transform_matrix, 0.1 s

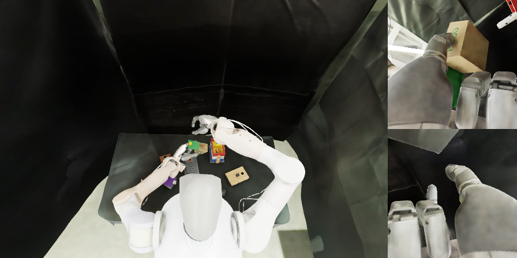R 506 16 422, 2 57 -82, -100 2 -1, 31, tips -46 -77 199, -43 -115 198, -22 -78 97, -3 -80 91, 16 -85 80. L 502 -10 198, 13 -99 -8, 99 13 1, 52, tips -50 67 198, -49 132 199, -25 78 97, -3 80 93, 15 86 83. Camera -113 10 1352, 56 0 -83, 0 -100 -1
right matrix: -0.014 -1.000 0.016 0.506 -0.819 0.021 0.574 0.016 -0.574 -0.005 -0.819 0.422; gripper: 0.031; thumb: -0.046 -0.077 0.199; index: -0.043 -0.115 0.198; middle: -0.022 -0.078 0.097; ring: -0.003 -0.080 0.091; little: 0.016 -0.085 0.080
left matrix: -0.001 0.992 0.129 0.502 0.083 0.129 -0.988 -0.010 -0.997 0.010 -0.082 0.198; gripper: 0.052; thumb: -0.050 0.067 0.198; index: -0.049 0.132 0.199; middle: -0.025 0.078 0.097; ring: -0.003 0.080 0.093; little: 0.015 0.086 0.083

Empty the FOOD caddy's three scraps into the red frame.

right matrix: -0.015 -1.000 0.016 0.506 -0.819 0.021 0.573 0.016 -0.573 -0.004 -0.820 0.419; gripper: 0.033; index: -0.043 -0.114 0.198
left matrix: -0.004 0.991 0.130 0.502 0.082 0.130 -0.988 -0.010 -0.997 0.007 -0.082 0.196; gripper: 0.007
